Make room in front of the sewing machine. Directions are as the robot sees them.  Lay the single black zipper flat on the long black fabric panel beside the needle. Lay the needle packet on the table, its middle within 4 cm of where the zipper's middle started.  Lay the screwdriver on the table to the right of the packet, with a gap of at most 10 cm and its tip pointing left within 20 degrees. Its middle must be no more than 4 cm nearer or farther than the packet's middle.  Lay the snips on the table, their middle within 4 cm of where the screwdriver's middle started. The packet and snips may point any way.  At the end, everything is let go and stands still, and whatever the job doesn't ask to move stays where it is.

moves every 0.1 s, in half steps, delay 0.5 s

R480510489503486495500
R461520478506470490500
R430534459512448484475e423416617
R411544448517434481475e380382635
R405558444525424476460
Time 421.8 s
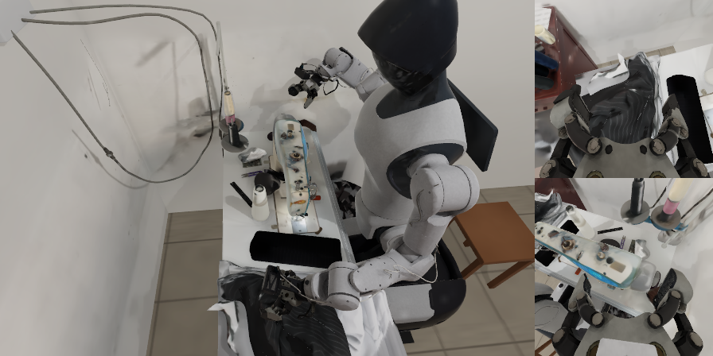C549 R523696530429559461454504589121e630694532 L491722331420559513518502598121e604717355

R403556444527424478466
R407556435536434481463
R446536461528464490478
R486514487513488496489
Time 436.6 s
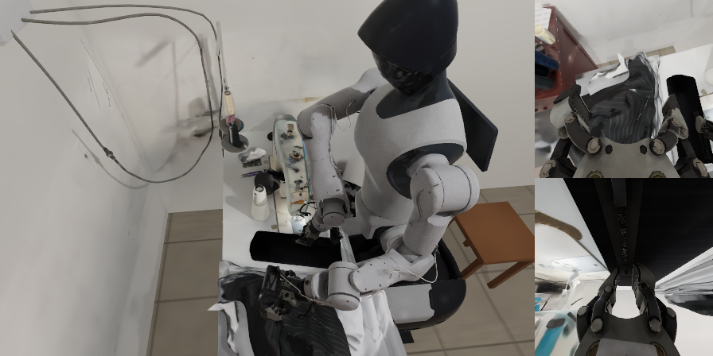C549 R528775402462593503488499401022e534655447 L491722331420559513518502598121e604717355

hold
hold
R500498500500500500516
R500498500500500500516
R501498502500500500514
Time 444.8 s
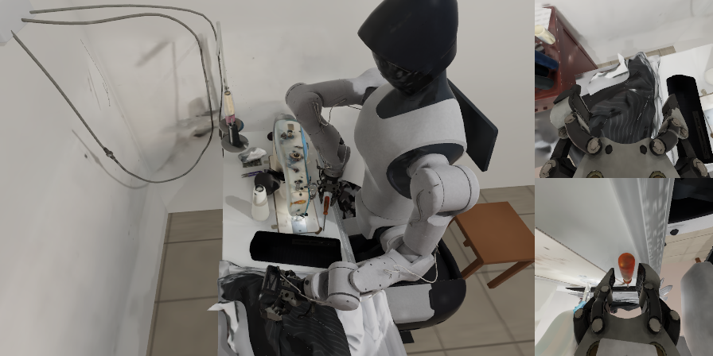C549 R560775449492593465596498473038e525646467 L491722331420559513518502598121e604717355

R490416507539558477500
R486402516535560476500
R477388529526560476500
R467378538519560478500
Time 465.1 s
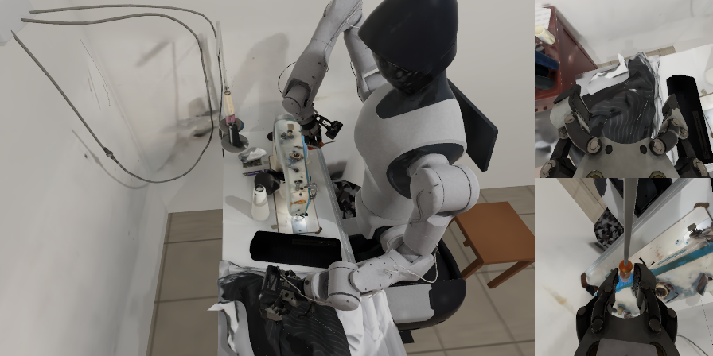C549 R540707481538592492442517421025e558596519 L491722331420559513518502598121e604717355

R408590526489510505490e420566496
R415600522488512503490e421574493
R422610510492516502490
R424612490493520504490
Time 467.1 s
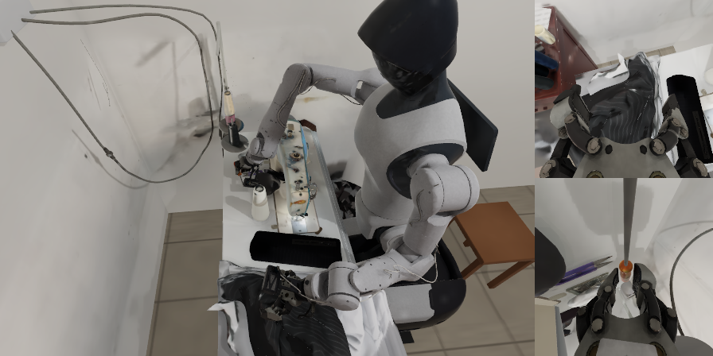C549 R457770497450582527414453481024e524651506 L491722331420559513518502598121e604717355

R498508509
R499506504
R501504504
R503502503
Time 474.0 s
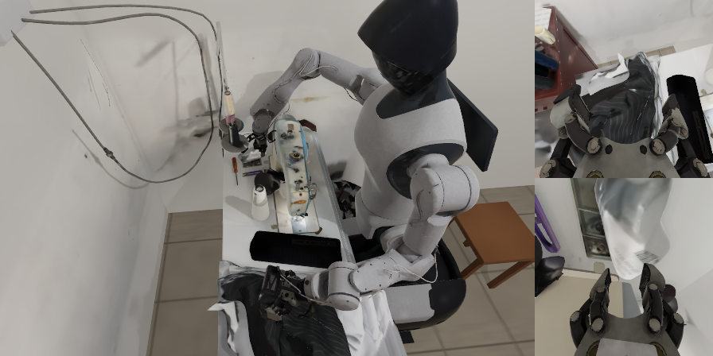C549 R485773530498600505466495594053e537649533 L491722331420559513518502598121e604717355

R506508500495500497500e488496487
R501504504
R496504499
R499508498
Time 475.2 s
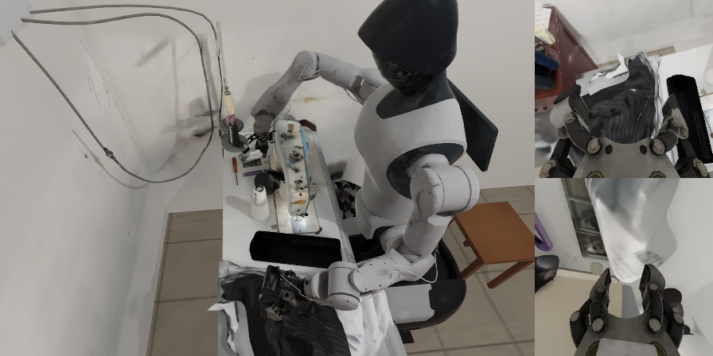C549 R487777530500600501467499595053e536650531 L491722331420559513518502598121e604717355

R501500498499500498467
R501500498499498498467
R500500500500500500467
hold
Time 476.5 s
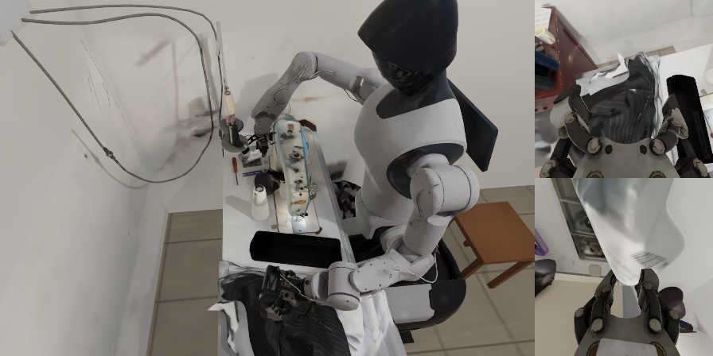C549 R487776531497600510474490596034e534648529 L491722331420559513518502598121e604717355

R501490421529490498490
R502478418519492495490
R503468416510494491490
R490460413500496492490
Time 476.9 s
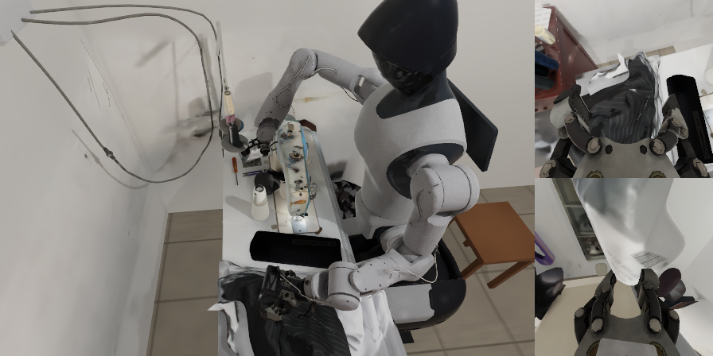C549 R488772526493594534483465592034e530645522 L491722331420559513518502598121e604717355

R478458406494498493490
R462468403478508496490e495482468
R455482400462516496490e500494494
R447494409457524502490
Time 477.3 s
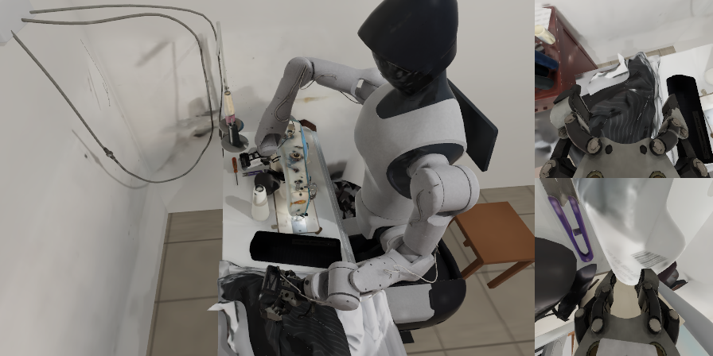C549 R490768512495588547477453585034e524644508 L491722331420559513518502598121e604717355

R448508413457530502490
R458520410466532503490
R463522411473532506490
R471530404477530506490
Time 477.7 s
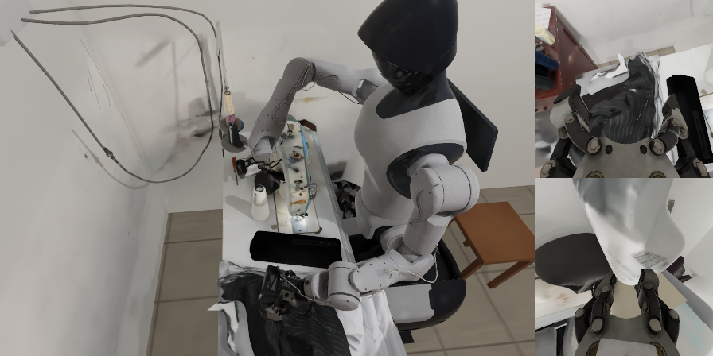C549 R485763492502594533479468592034e523643502 L491722331420559513518502598121e604717355

R474538408481532507490
R482542420485526506490e496544457
R487542433487522506490e498538457
R491536461495512504490
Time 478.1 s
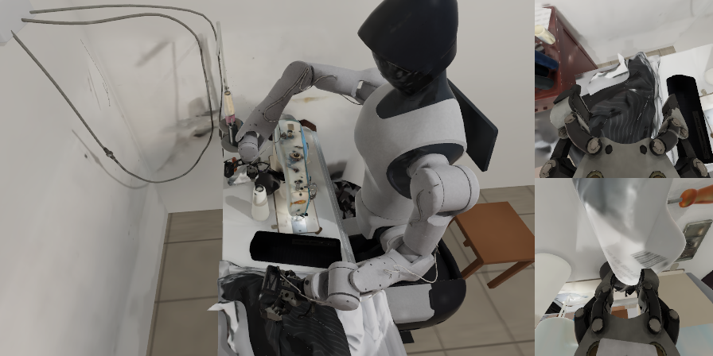C549 R476765473504600507501492600034e523649501 L491722331420559513518502598121e604717355

R500530479498504499490
R501520489
R501514496
R499508498
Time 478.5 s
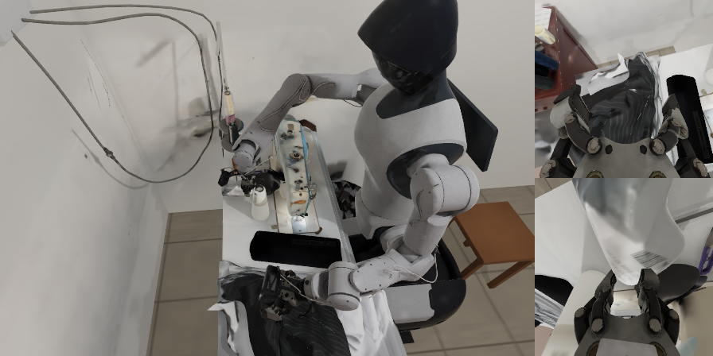C549 R471772457499600495521505598033e522657495 L491722331420559513518502598121e604717355

hold
hold
hold
hold
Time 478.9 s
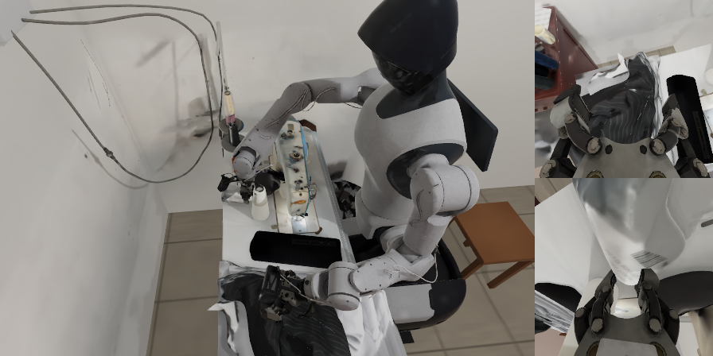C549 R471777454499600494523506597033e522660490 L491722331420559513518502598121e604717355

R504500499
R510500499
R508498500500502500514
R504498501499502498507
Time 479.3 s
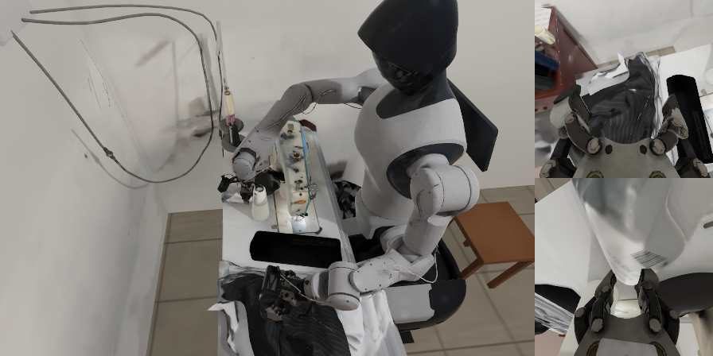C549 R471777455499600494523506597033e522660489 L491722331420559513518502598121e604717355

R501498502500500500505
hold
hold
hold
R498496501500500500506
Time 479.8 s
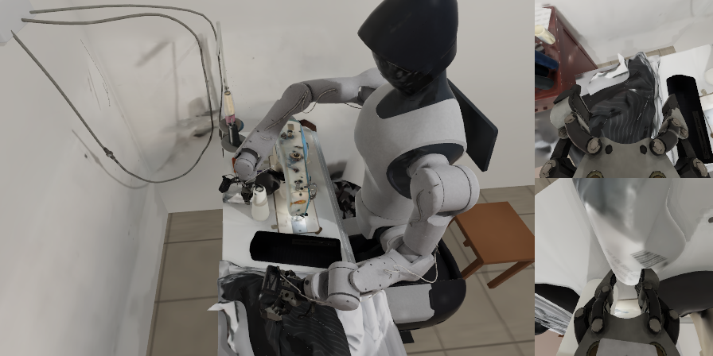C549 R472777454499600494523506597041e522660489 L491722331420559513518502598121e604717355

R498496501500500500506
R496476501502498501505e497470488
R497458503e495450489
R490442530510488507500
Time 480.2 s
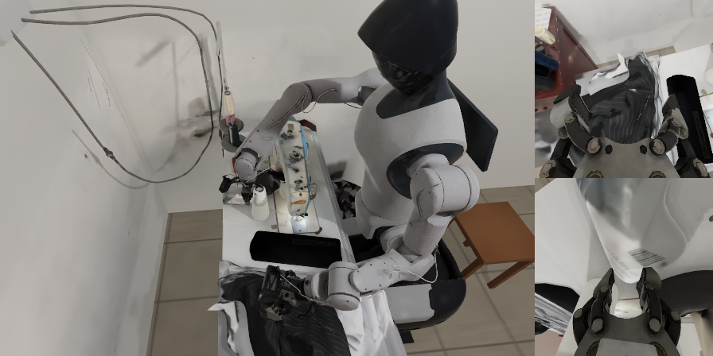C549 R472777454499600494523506597040e522659489 L491722331420559513518502598121e604717355

R490440559515482508500
R490460592523472516491
R490482613532466524491
R493514614535468528491
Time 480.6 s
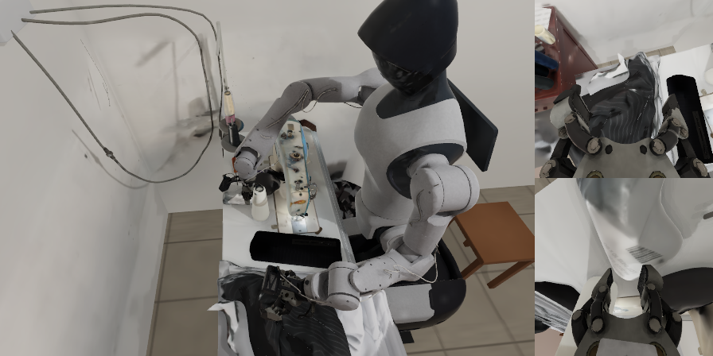C549 R472773455499600495523505597046e522654489 L491722331420559513518502598121e604717355

R485532610533470530500
R496542597524476525500
R510546587514482519500
R513534561505490511500
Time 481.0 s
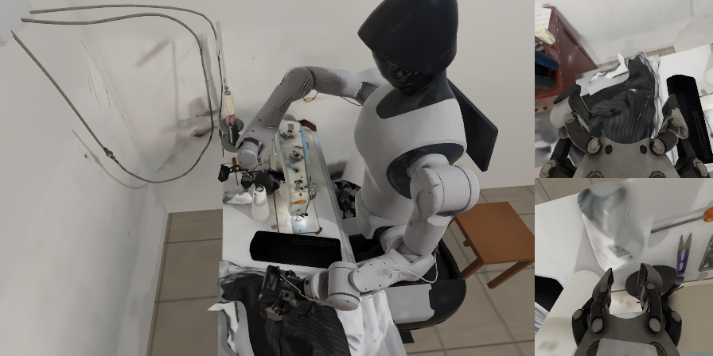C549 R469766471486599510504490599039e522644492 L491722331420559513518502598121e604717355

R513524540
R504510515
R502504508
hold
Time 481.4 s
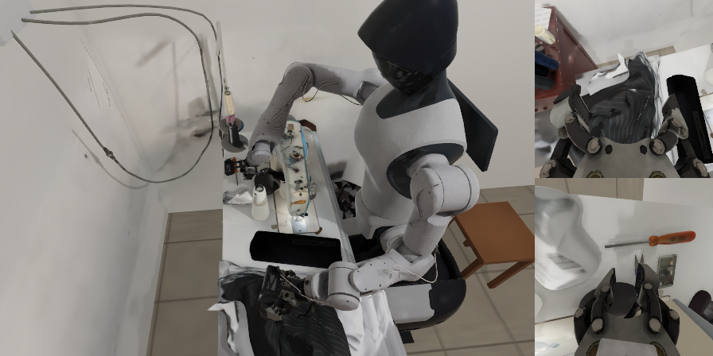C549 R466772490463590521489473596035e522643495 L491722331420559513518502598121e604717355

hold
R501504504496496501500
R502506506494494502500
R505508511494496500500
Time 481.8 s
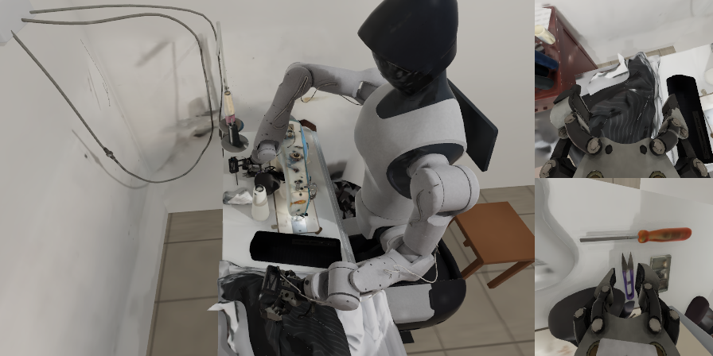C549 R468774495462590522489472595035e522645498 L491722331420559513518502598121e604717355

R502506508493496498500
R502506508493496498500
R502504508491496498500
R501504510492498500500
R499502511494498500500
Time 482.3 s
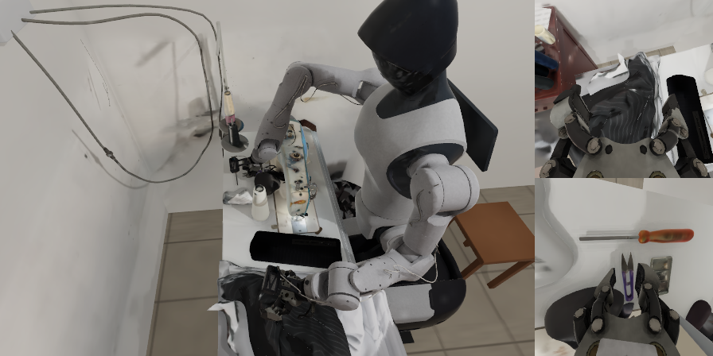C549 R468775495461590517485476596035e522646500 L491722331420559513518502598121e604717355

R502504506493498498500
R502504506
R500500500
hold
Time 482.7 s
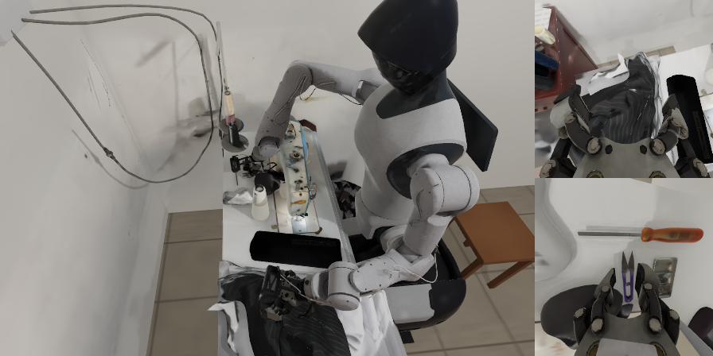C549 R468777496462592510482482597035e523646503 L491722331420559513518502598121e604717355

hold
hold
R500502500500500500466
R500502500500500500466
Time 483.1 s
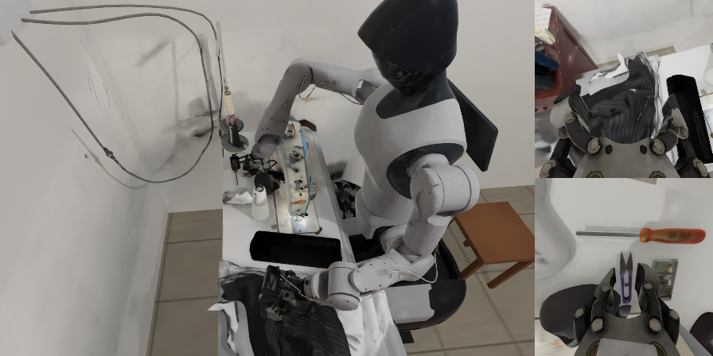C549 R468777497462592507481485597035e523646505 L491722331420559513518502598121e604717355

R500502500500500500478
R500502500500500500481
R500500500500500500481
R500500500500500500481
R498498501504494501490
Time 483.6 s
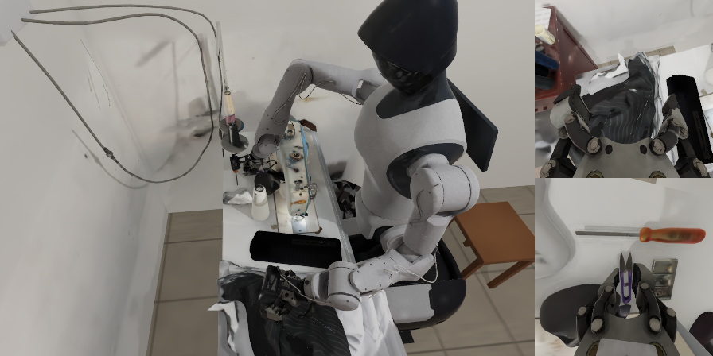C549 R468777497462592507481485597020e523646504 L491722331420559513518502598121e604717355

R496494499511488501490
R494492500519482503490
R491492498522480504490
R492486486519472501490
R492480477513466496490
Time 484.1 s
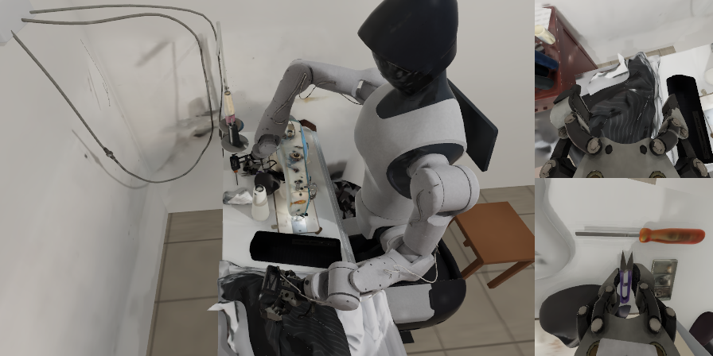C549 R468777497462592507480484597020e523646503 L491722331420559513518502598121e604717355

R502466468505464495490
R511456466496464493490
R520446461491460490490
R520438461488456487490
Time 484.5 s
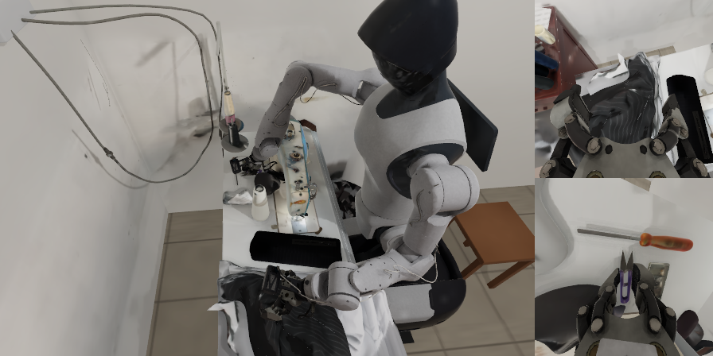C549 R467776496459590514467471590020e522644498 L491722331420559513518502598121e604717355

R528436459487448485490
R532438460487444485490
R538442471490434486490e519452524
R535442484491428490490e519460530
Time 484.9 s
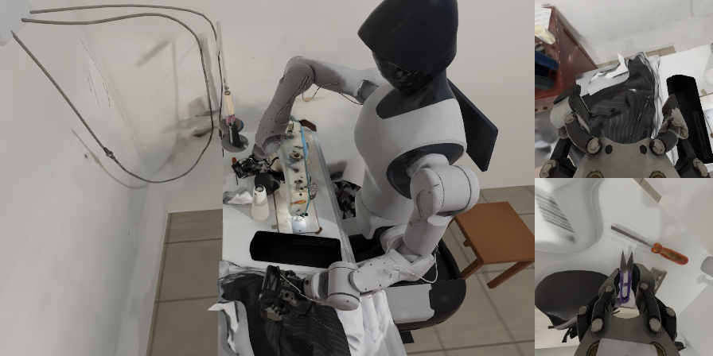C549 R470769488463593502441476577020e523636495 L491722331420559513518502598121e604717355

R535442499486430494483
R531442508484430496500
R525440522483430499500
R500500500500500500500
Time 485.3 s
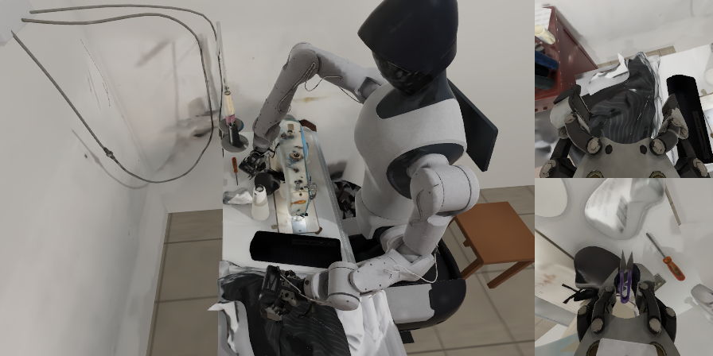C549 R479758480480596481411491545018e526626497 L491722331420559513518502598121e604717355

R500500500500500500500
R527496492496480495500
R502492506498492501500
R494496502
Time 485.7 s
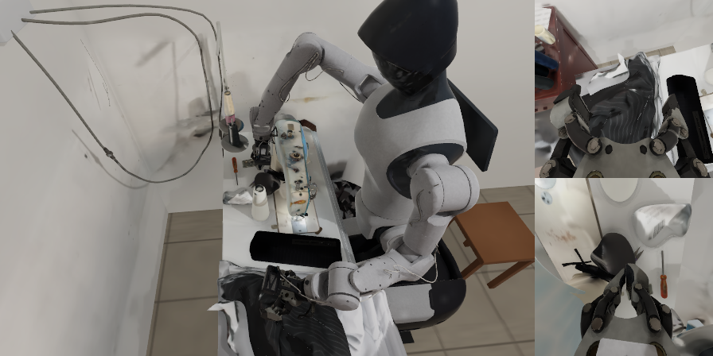C549 R487747479500593464400498493000e529621502 L491722331420559513518502598121e604717355

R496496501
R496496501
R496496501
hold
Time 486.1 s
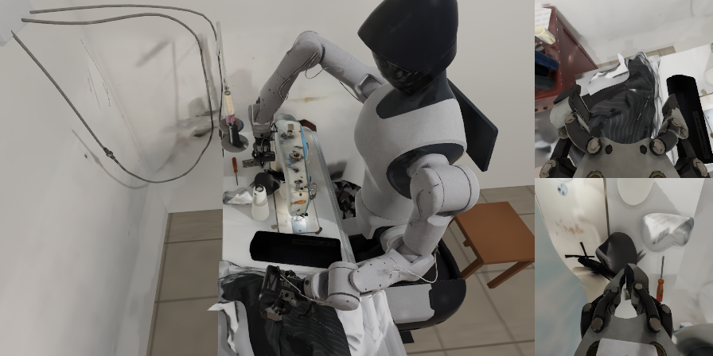C549 R488747479501593464400498493000e529621503 L491722331420559513518502598121e604717355

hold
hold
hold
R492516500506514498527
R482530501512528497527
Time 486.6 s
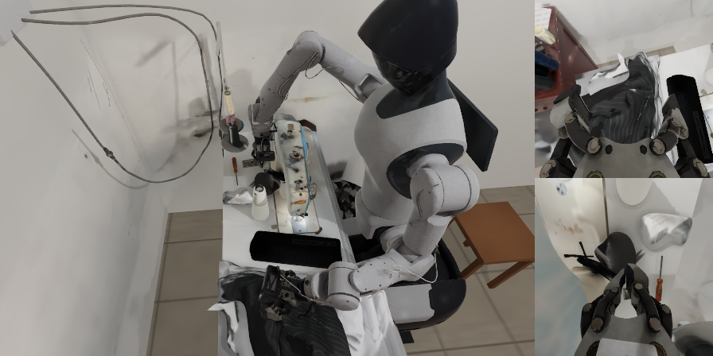C549 R487747479500593464400497493000e529621502 L491722331420559513518502598121e604717355

R472554497523546492521
R463568494528560490505
R465572487532562487500e473562449
R469570486531562485500e475576455
R471562479529560484500
R475560478528556482500
R486554479518532489500
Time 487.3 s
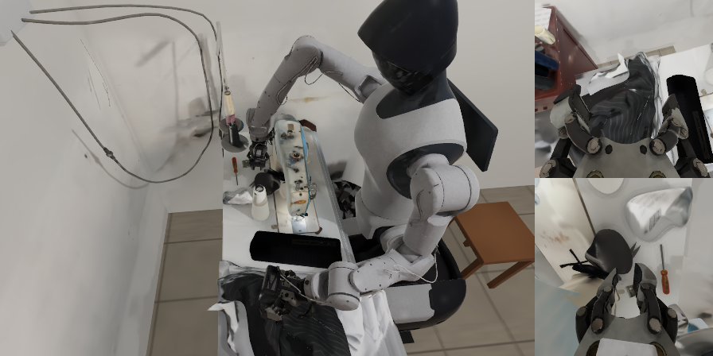C549 R480755480494597479404500527027e526627497 L491722331420559513518502598121e604717355

R498550484505510495500
R507530494
R507514496
R505504495
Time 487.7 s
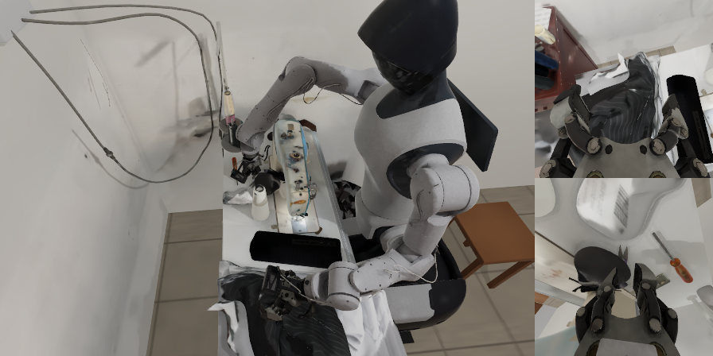C549 R473767479501600503426499567027e522640489 L491722331420559513518502598121e604717355

R505504495
R505504495
R507504496
R505502496
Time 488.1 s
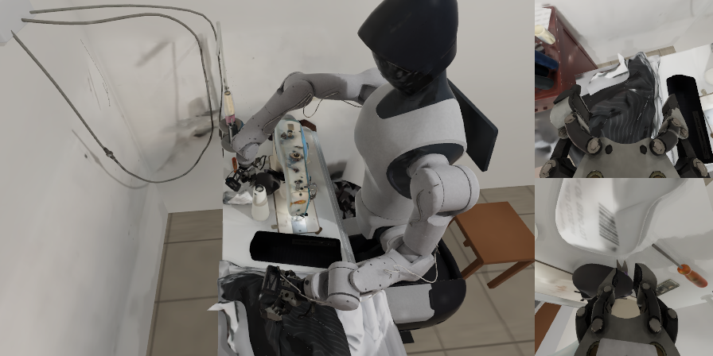C549 R472773478503600505429498570027e521650485 L491722331420559513518502598121e604717355

R503502497
hold
hold
hold
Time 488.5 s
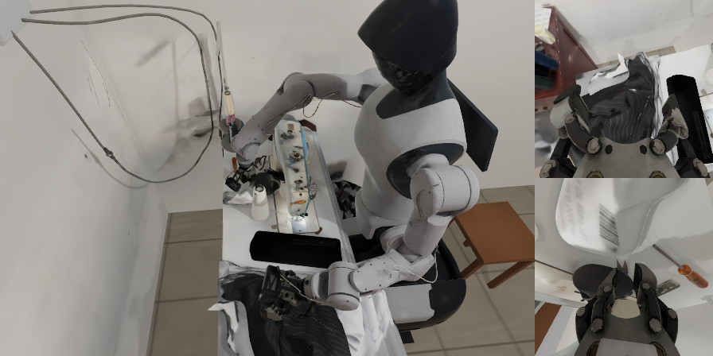C549 R472773478503600505429499570027e521650485 L491722331420559513518502598121e604717355

hold
R502502499500496500500
R504504499502492499500
R506508500502492499500
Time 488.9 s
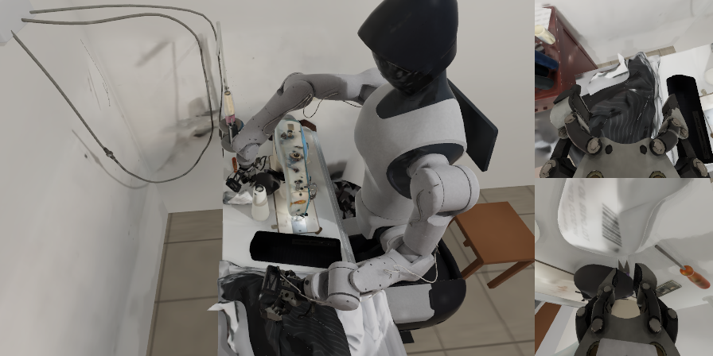C549 R473773478504600505429499570027e521650485 L491722331420559513518502598121e604717355

R504506501
R504506501500496500500
R504508501500494500500
R504510501500494500500
R504508501
R502506501
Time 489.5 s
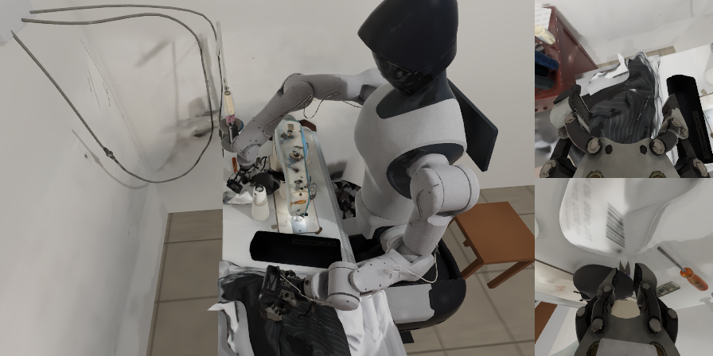C549 R474774477504600506426499567027e521650484 L491722331420559513518502598121e604717355

R501508502
R501508502
R499506502
R497506503
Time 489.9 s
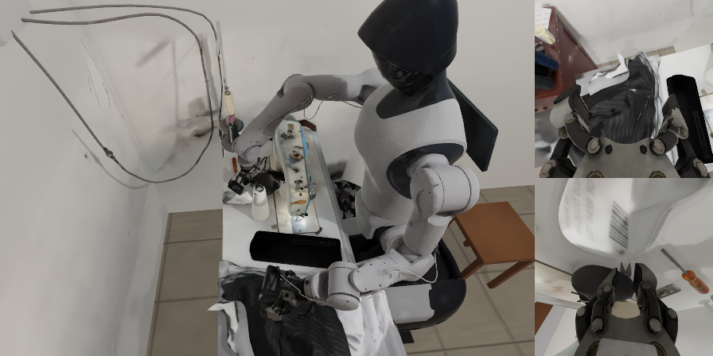C549 R474775477503600506424499565027e521651484 L491722331420559513518502598121e604717355

R497506503
R499508502
R499508502
R499508502
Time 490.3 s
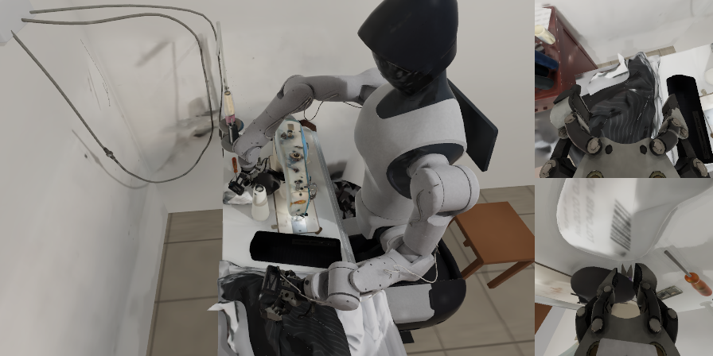C549 R474776477504600506424499565027e521652484 L491722331420559513518502598121e604717355

R500500500
R500500500
R500498500
hold
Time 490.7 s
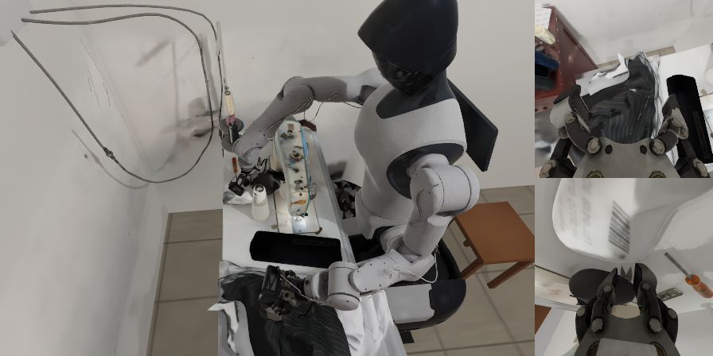C549 R474778477503600506424499565027e521653484 L491722331420559513518502598121e604717355

R500500500500500500473
R500500500500500500473
R500500500500500500484
R500500500500500500485
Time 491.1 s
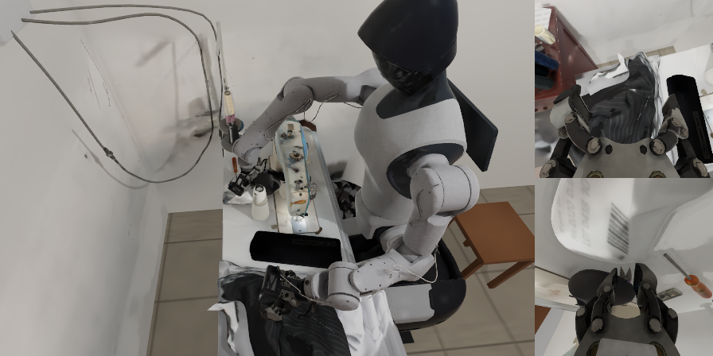C549 R474778477503600506424499565028e521654484 L491722331420559513518502598121e604717355

R500500500500500500485
hold
R497500505500498500490
R492498508500494500490
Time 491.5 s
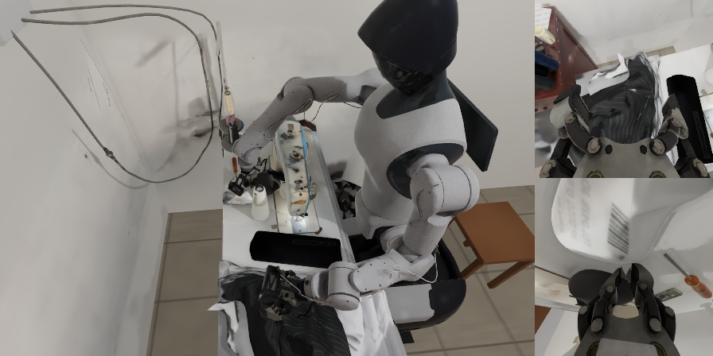C549 R474778477503600506424499565016e521654484 L491722331420559513518502598121e604717355

R484498517500488500490
R477498523500482500490
R482500524500480500490
R487502520501478502490
R494502514501478502490
R497502511500478500490
R500500506500476500490
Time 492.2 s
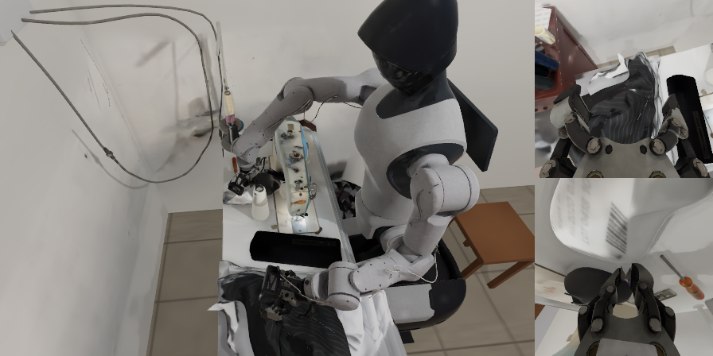C549 R472777479504600506419500558016e521654484 L491722331420559513518502598121e604717355

R497500505500476500490
R501498504502476499490
R499498504500476500490
R501498502500478500490
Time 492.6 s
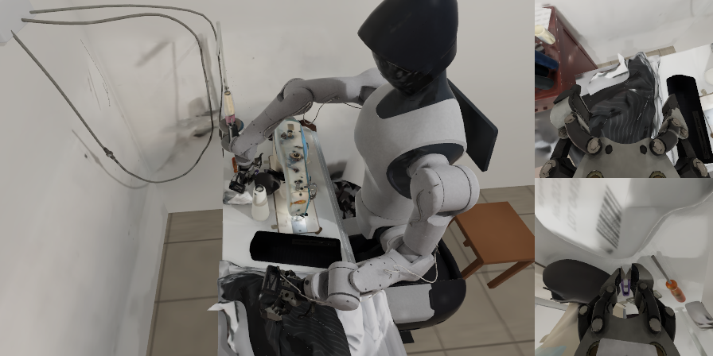C549 R470777482502600506410500544016e522655484 L491722331420559513518502598121e604717355

R499498504500478500490
R501498502500476500490
R499498502500476500490
R501498502500476500490
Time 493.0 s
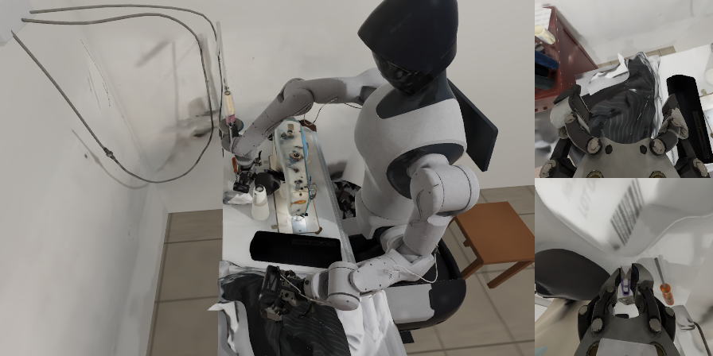C549 R470778482502600506404500528016e522655483 L491722331420559513518502598121e604717355

R499498502500476500490
R499498502502480499490
R498498501502482501490e498496509
R498500499501486502490e499496511
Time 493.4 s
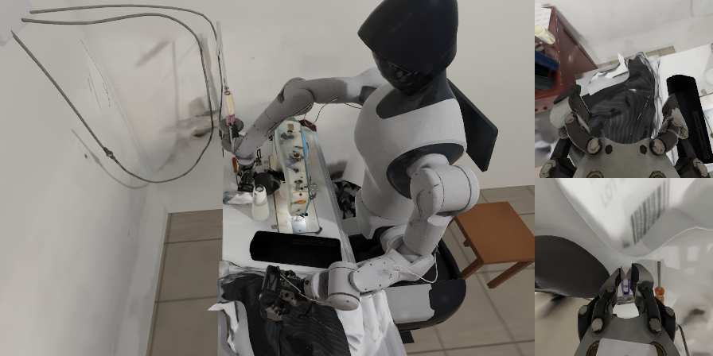C549 R471778483501600506401500511016e522654482 L491722331420559513518502598121e604717355

R500500500498494501490
R499498502498494501490
R499498502500492500490
R499498504500496500514
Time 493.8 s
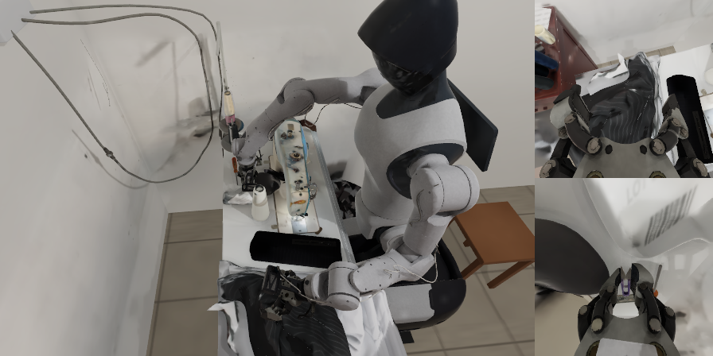C549 R470778483499600508400500495016e522654482 L491722331420559513518502598121e604717355

R499498502500500500512
R499498502500500500510
R499496502
R496490514509500502500
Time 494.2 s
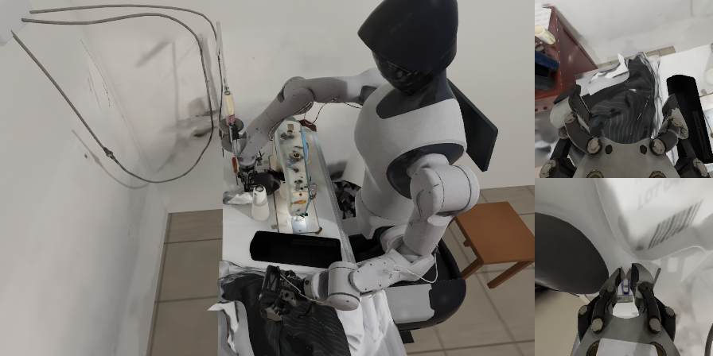C549 R471778483499600507401500489016e521653482 L491722331420559513518502598121e604717355

R495484526519500503500
R494486531524500504500
R495490533526500505500
R494494537528500505505
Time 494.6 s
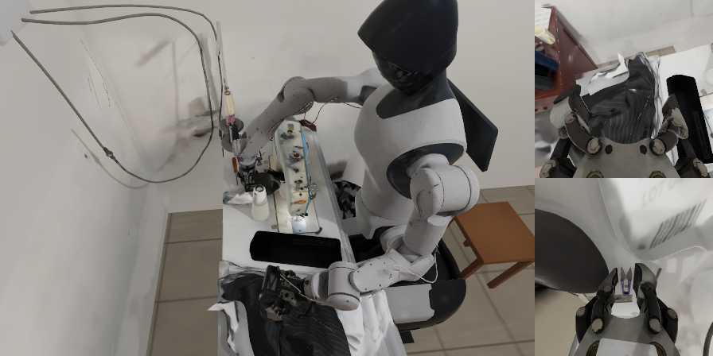C549 R471777483499600507401500489027e522653482 L491722331420559513518502598121e604717355

R496498537528498505505
R497502534522498504505
R498502532517500501500e501516504
R499502519511500501500e500510508
